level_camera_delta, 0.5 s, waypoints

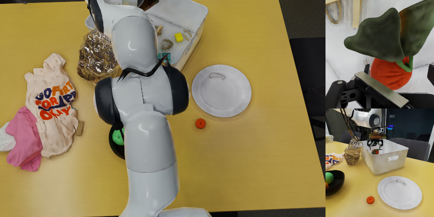R -156 931 785, -13 99 8, -74 -5 -67, 87. Camera 1014, 0 92 40, 100 0 0

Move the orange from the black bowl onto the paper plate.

R503344486498501499501
